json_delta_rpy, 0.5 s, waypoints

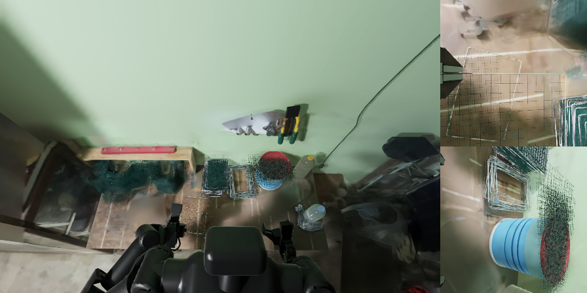R 253 -222 177, 80 14 -58, 17 -99 -1, 107. L 217 247 134, 34 -3 -94, -7 -100 0, 2. Camera 21 23 1329, 49 3 -87, 4 -100 -1

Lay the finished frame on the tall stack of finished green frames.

{"left": {"position": {"x": 156.9, "y": -64.5, "z": 33.2}, "rotation": {"roll": 0.2, "pitch": -0.2, "yaw": 3.5}, "grip": 0.00}}
